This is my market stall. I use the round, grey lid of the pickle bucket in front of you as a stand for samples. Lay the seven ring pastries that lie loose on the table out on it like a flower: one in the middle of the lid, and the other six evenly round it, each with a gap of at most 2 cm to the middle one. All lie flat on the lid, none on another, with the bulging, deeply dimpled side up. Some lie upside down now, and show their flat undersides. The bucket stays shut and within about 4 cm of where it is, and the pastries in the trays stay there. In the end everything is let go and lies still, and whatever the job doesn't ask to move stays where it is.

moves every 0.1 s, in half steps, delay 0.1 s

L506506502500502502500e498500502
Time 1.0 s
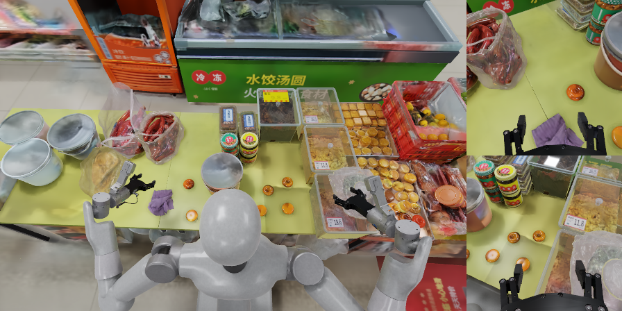C559 R602725342469557576592498539071e604734230 L395761374532561573591502458071e388757258

L524520505498510504500e496496506
L547540511494520508500e489492513
L570558510491528512500e483488521
L586574505489536515500e481484523
L597588494487540517500e478482527
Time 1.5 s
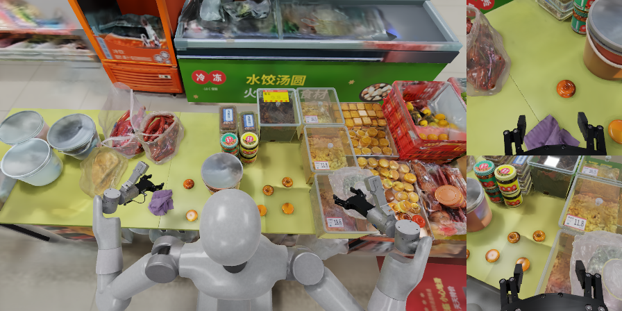C559 R602725342469557576592498539071e604734230 L406771376539566564583506444071e385755260

L603596480485544517500e478480529
L602602464485548517500e478478531
L595604448483550517500e478476529
L582602433483548515500e480474527
L568594426485544513500e483474523
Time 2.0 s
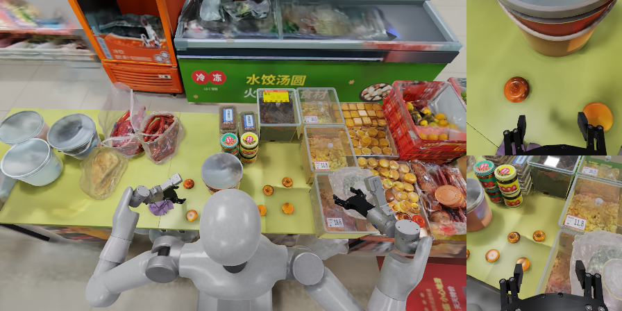C559 R602725342469557576592498539071e604734230 L431796367548580536551507415071e380750267

L553584423485538511500e485478519
L538566428487532509500e487480517
L525548443490524507500e491484514
L514528467494514504500e495492510
L505510488498506502500e498498504
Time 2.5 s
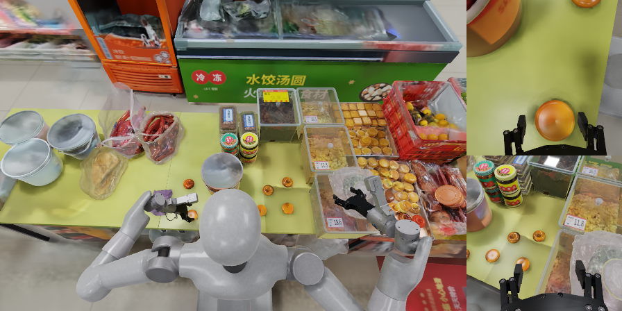C559 R602725342469557576592498539071e604734230 L442814351549586513525500403071e377745271

hold
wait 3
Re500500500
R500502504e500504502
R499504510502500504500e502508504
R499506516504498506500e502512508
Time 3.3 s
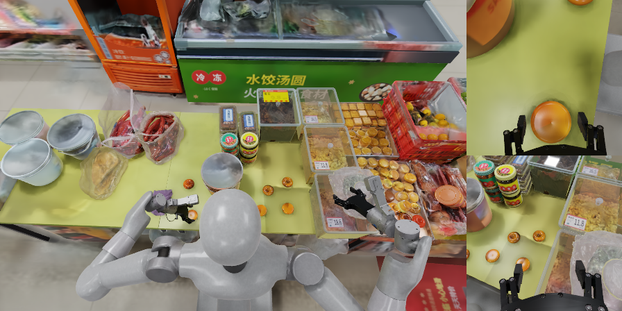C559 R602725342469557576592498539071e605734230 L442815350548587512523500403071e377744272

R497508520506498506500e501516510
R497508524508498508500e503520512
R494510530507498510500e503524516
R492510534507498510500e505526520
R488512539509498513500e505526522
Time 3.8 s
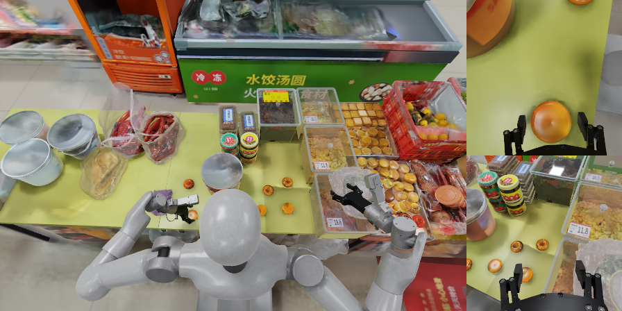C559 R602728348464551578591503540071e605739233 L442815350548587512523500403071e377744272

R487512543511498515500e505528524
R483514547509496515500e506530528
R479512553509496517500e508530535
R475512557509496517500e508530537
R471512558509498517500e506530538
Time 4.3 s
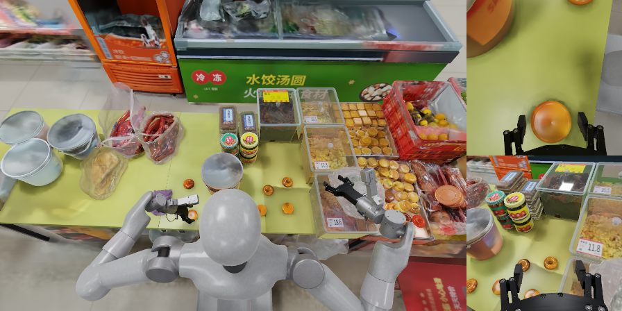C559 R597732360456540581589512543071e607746240 L442815350548587512523500403071e377744272

R464512562509498517500e506530542
R460512564509496519500e507528547
R454512567507496518500e507526549
R450512569505496516500e509524553
R444512567503496516500e509522555
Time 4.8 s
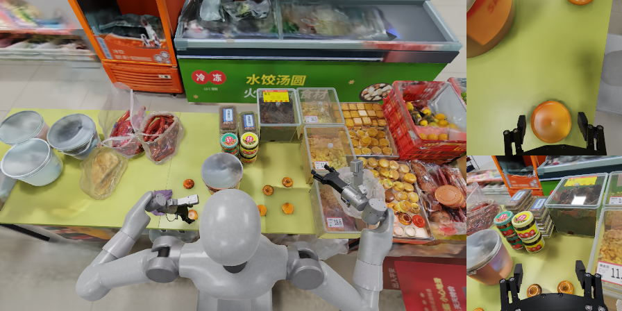C559 R587737377449527582586524546071e608753251 L442815350548587512523500403071e377744272

R442512567503498516500e507518554
R438514566501498514500e507516556
R432518564497496514500e507512558
R430520562495496512500e509508559
R430522558495498510500e507504558
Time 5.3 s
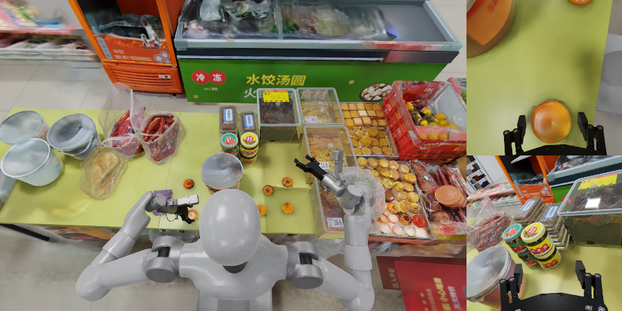C559 R572743393444521580581536547071e610757264 L442815350548587512523500403071e377744272

R429526554494500508500e507500556
R429532548490500505500e507496556
R433536544488500503500e507494556
R438542540488502499500e507490554
R442548535486504497500e507486552
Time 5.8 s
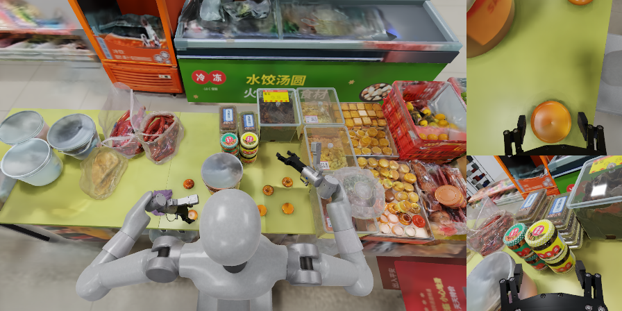C559 R554754406444526578579545542071e612756278 L442815350548587512523500403071e377744272

R448552527484504495500e505484550
R459556524484504491500e505480548
R467560520483506489500e505478546
R479562515483508487500e505476544
R487564509483508485500e506474538
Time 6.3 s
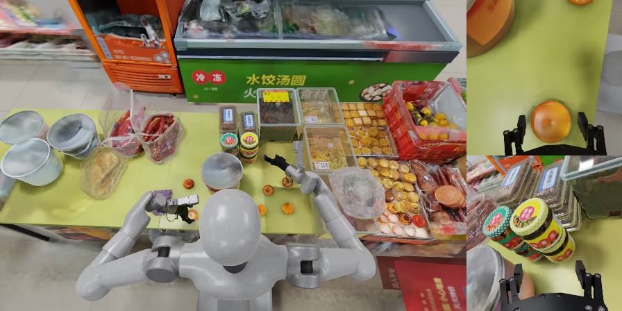C559 R543771411450543575584546530071e613752290 L442815350548587512523500403071e377744272

R500568506483510483500e506472536
R510566503483512481500e506470534
R520564497483512481500e506470530
R530560496485512479500e504472526
R540558494485512479500e505472522
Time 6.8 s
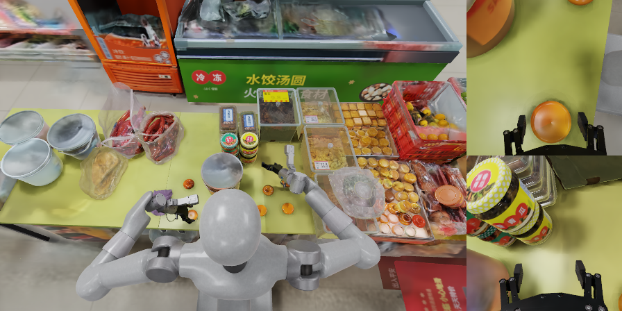C559 R544791411466562571592536513071e614745299 L442815350548587512523500403071e377744272

R545554491487514479500e505472520
R553550489487514479500e505472518
R553544487487512479500e505474516
R557538487489514479500e503474514
R555532487491514481500e503476512
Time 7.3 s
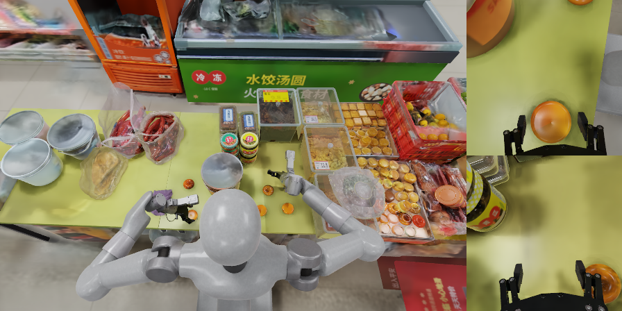C559 R556806406487576564598519498071e615739303 L442815350548587512523500403071e377744272

R555526487491512483500e503478510
R551522487493510486500e504482508
R547516489493510486500e502484506
R541514490495508488500e502486506
R532508494496506492500e502488504
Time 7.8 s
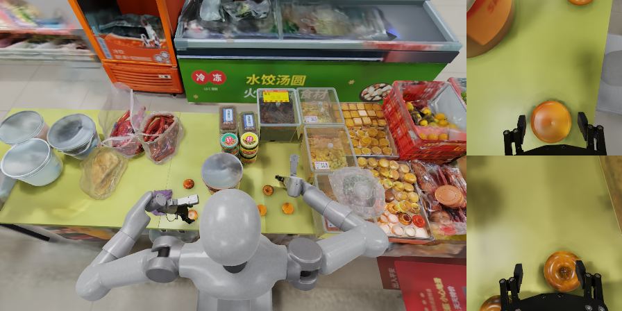C559 R568813402504581558599504487071e616735306 L442815350548587512523500403071e377744272

R526506494496506494500e502492502
R516500499498504496500e500496502
R506500500e500498500
hold
hold
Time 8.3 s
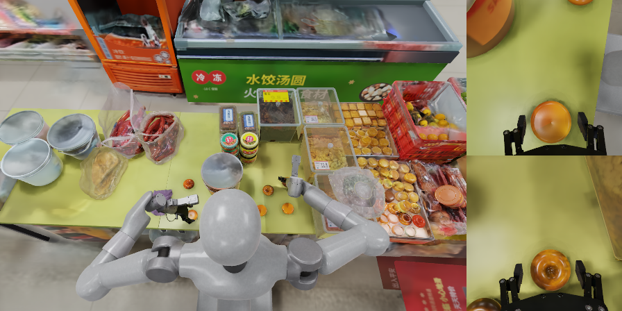C559 R573815401509582556599500484071e616733306 L442815350548587512523500403071e377744272

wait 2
R504508502
R504518502
R502524500
R500526496
R500518496
R498518496
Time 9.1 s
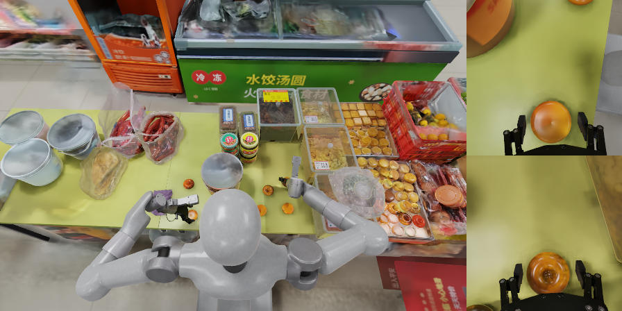C559 R574818402509582556599500484071e616734307 L442815350548587512523500403071e377744272

R498518498
R496518498
R496518498
R496518498
R498512496
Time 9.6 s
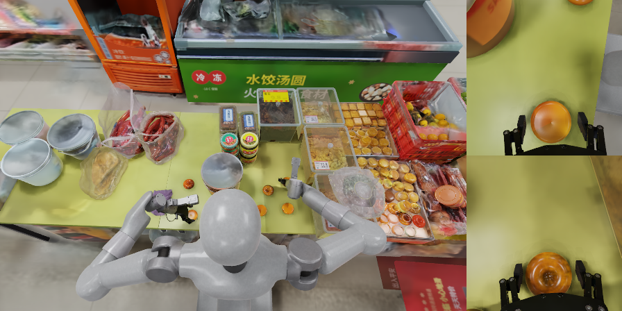C559 R574822402509582557599500484071e615735307 L442815350548587512523500403071e377744272

R498506496500500500460
R498504498500500500460
R498504496500498500460
R498504496500498500460
R498504496500500500460
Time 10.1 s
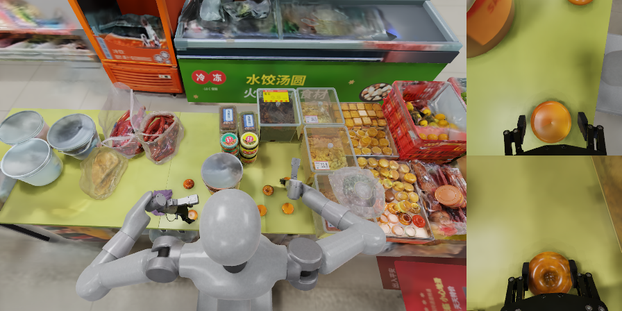C559 R574822402509582557599500484052e615736307 L442815350548587512523500403071e377744272

R498504496498500500460
R498492496
R498480498
R500470502
R502462508
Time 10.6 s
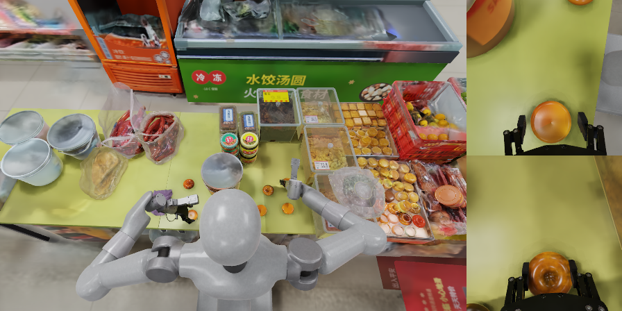C559 R573821400509583555599500484052e615735307 L442815350548587512523500403071e377744272

R502474508
R504486508
R502492506
R502492506
R502492506
R502492506
R500494504
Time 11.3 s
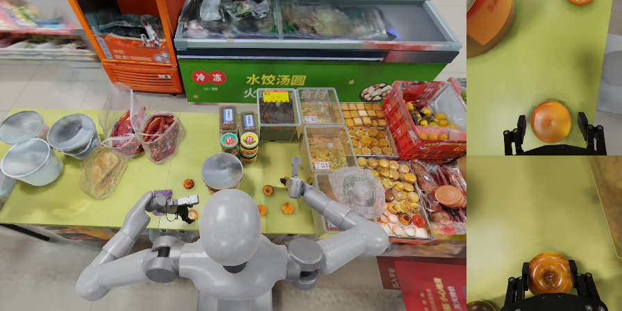C559 R573818401509583556599500484052e616734306 L442815350548587512523500403071e377744272

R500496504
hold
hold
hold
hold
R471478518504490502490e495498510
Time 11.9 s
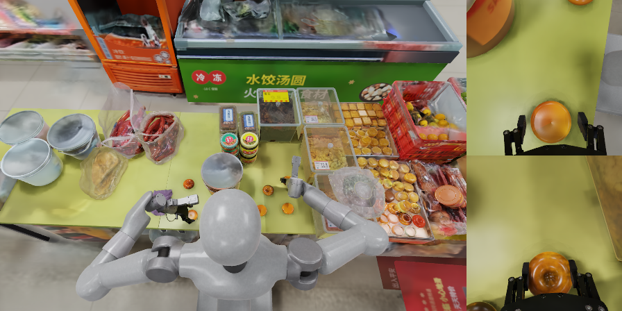C559 R573817401509582556599500484052e615733307 L442815350548587512523500403071e377744272

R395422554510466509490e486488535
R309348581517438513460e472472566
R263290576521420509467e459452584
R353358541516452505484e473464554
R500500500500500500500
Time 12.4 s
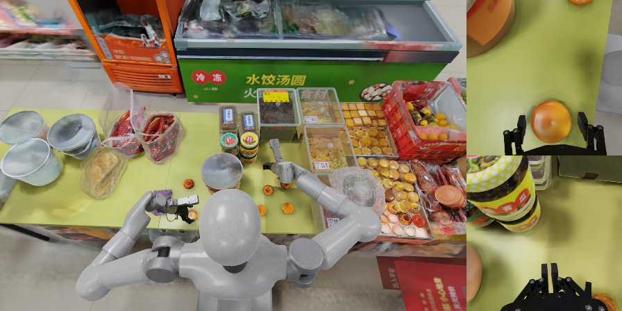C559 R538789414479576561596506526002e611729317 L442815350548587512523500403071e377744272

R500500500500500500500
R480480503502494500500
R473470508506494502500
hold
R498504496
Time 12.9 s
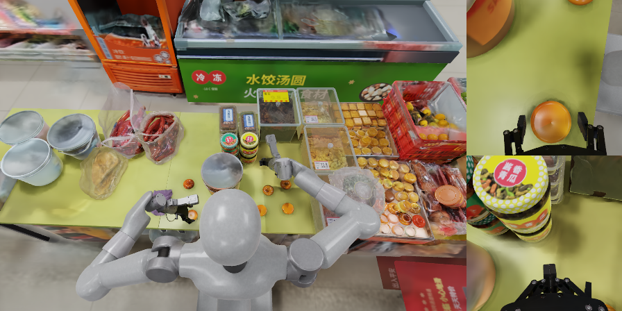C559 R536785415477575563596506529000e610727319 L442815350548587512523500403071e377744272

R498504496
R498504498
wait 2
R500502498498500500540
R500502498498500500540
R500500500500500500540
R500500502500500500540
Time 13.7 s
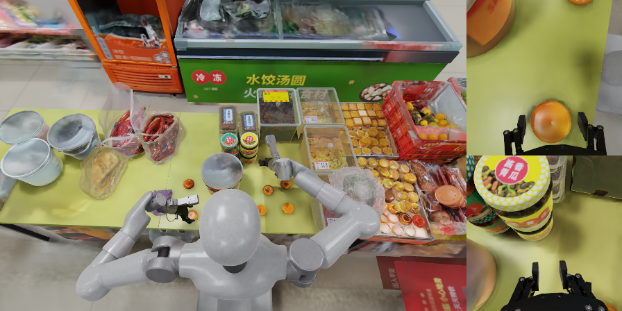C559 R535785415476575562595506529034e610727319 L442815350548587512523500403071e377744272

R500500500500500500530
R500500500500500500517
R500500500500500500505
hold
hold
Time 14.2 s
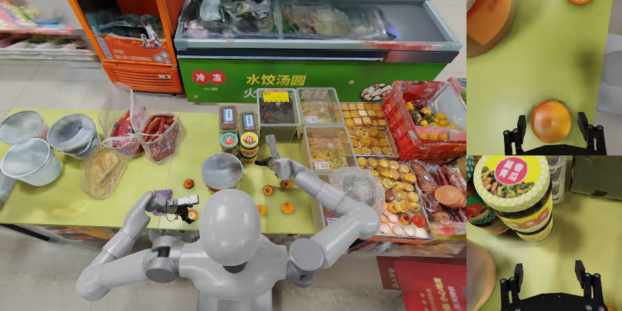C559 R535785415477575562595506529070e610727319 L442815350548587512523500403071e377744272

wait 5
R518518493498506500500e506498492
R564566476494518496500e517494477
R621618449488532491500e531490458
R655640421485540489500e535488446
R652624411487540489500e533488446
R604582430490528493500e522490463
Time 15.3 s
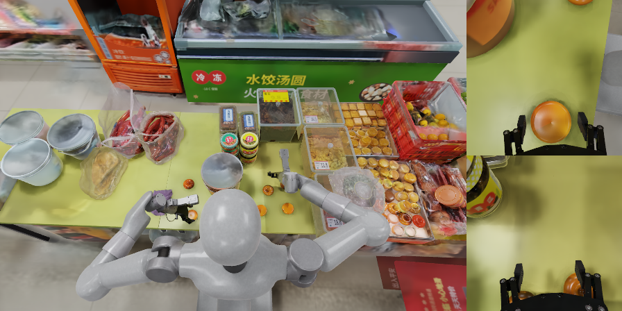C559 R559808404495580560600502506070e615725312 L442815350548587512523500403071e377744272

R544536465494510498500e509496483
R508506492
R500498502
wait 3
R504508502
R508518502
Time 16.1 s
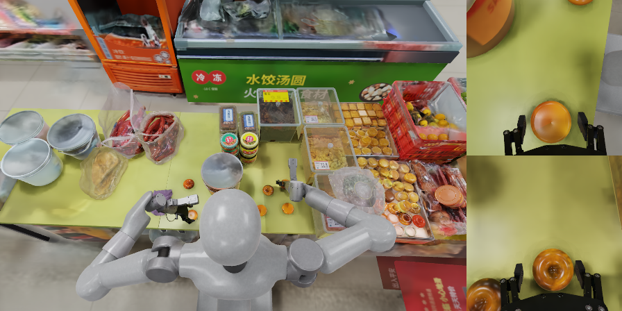C559 R569816397501582557600500498070e617724308 L442815350548587512523500403071e377744272

R506518500
R504520498
R504520500
R504520498
R502512498
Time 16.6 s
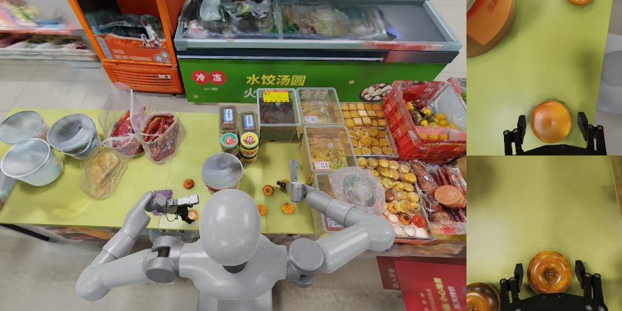C559 R570820398501582557600500498070e617725308 L442815350548587512523500403071e377744272

R500512500
R498514500
R498514498
R498508498500500500460
R500504498500502500460
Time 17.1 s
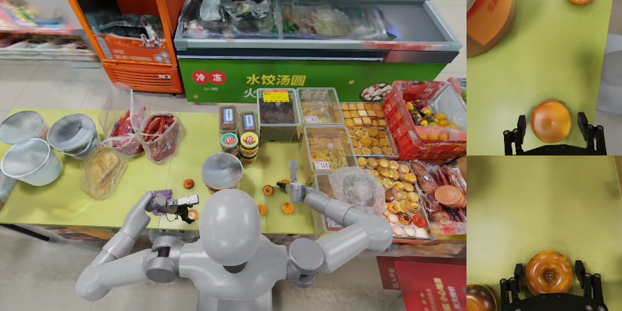C559 R570822398501582557600500498064e616726309 L442815350548587512523500403071e377744272

R500502498500500500460
R498502498498500500460
R498502498498500500460
R500502500500500500460
R500490500
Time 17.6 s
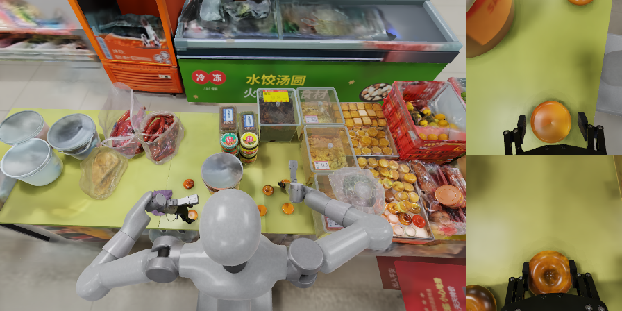C559 R570822398501582557600500497051e616726309 L442815350548587512523500403071e377744272

R500480498
R500468502
R502464506
R502474508
R502488506
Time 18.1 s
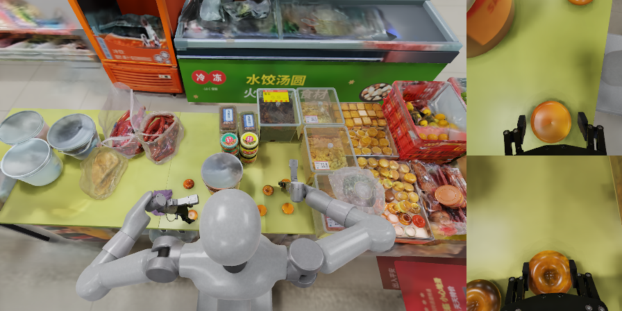C559 R570818397501582557600500498051e617725308 L442815350548587512523500403071e377744272

R500492504
R502494504
R502494504
R502494504
R500494504
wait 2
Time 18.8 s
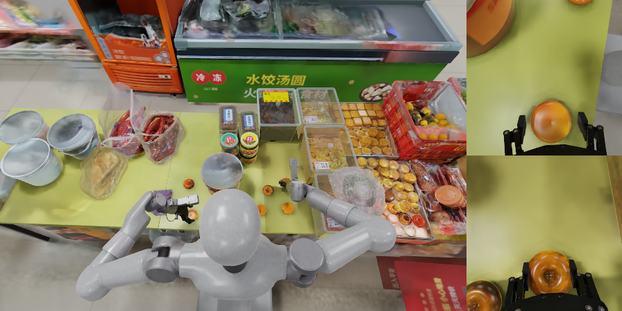C559 R570817398501582557600500497051e617724308 L442815350548587512523500403071e377744272

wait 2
R473480518502492502490e493496514
R404426564506472506490e477482547
R324356604512448509490e455460583
R275294609516434507490e436434600
R358358564512460503490e456452562
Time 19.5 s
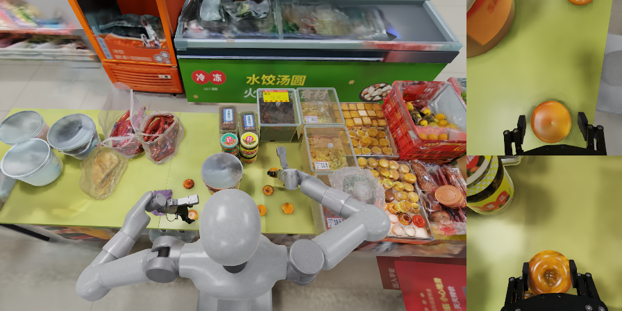C559 R546799410483580557597504523051e612719317 L442815350548587512523500403071e377744272

R372358537512462499490e455442551
R363356510506454494490e447428551
R377360511510460497490e451434541
R452438505506484496490e477468517
R490486503
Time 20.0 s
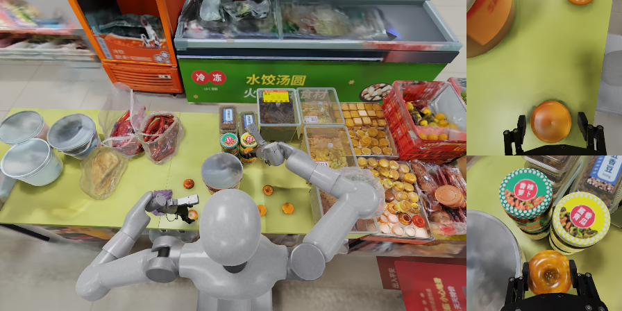C559 R515766416465577553584500555051e601705330 L442815350548587512523500403071e377744272

hold
hold
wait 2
R453508483498484498490e481504517
R353526437494450494490e437512550
R282542385489424489490e398522572
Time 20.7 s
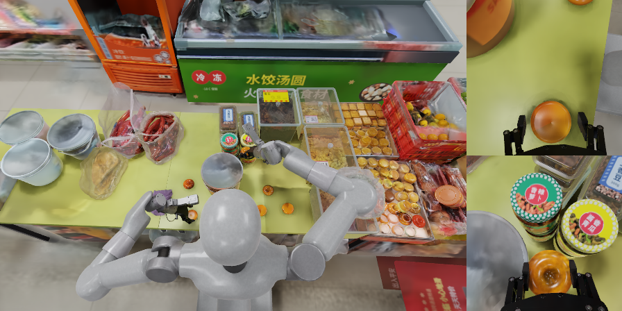C559 R507766413461578550578499563051e597705333 L442815350548587512523500403071e377744272

R316540385486436491490e406522559
R413522439492472498490e452514527
R481508487
hold
hold
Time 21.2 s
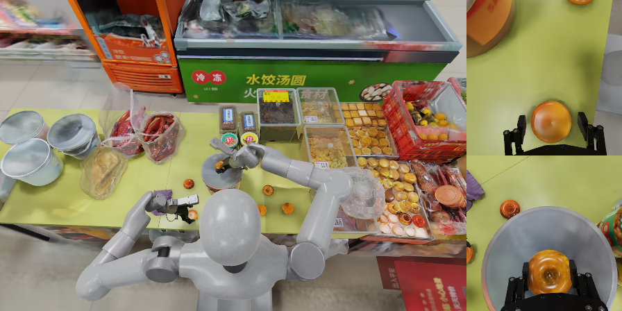C559 R479771397451582530552500585051e583708342 L442815350548587512523500403071e377745272

hold
R502514500 L500512500
R502524500 L498522500
R504532498 L500528500
R504532498 L500528500
R502526498 L500526500
R502522500 L500524500
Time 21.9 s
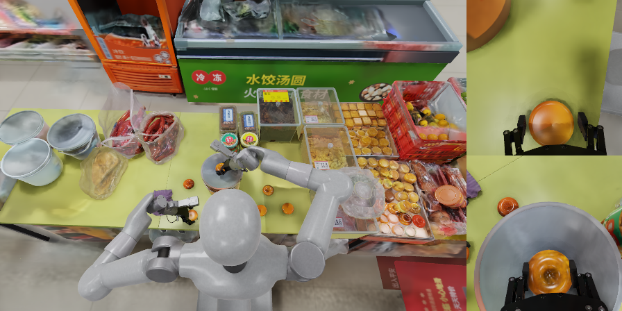C559 R479777397451582530553500585051e583710342 L441820350548587511523500403071e378746272

R502512500500500500514 L502512500500500498460
R500506498498500498509 L502504500500500498460e496494504
R500504496498498498507 L502500502500500500460e496492504
L498500500500500500460
L500500500500500500460
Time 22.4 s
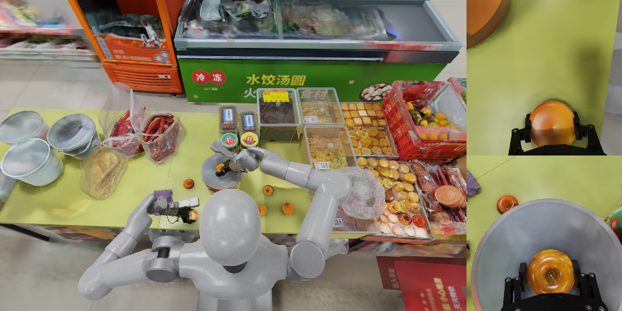C559 R479779397451582529552501585059e583711342 L442823350549587511523500403052e378747272

L500500500500500500460
R502498502 L500494500
R502494502 L500488500
R502486500 L500480500
R500480500 L500474498
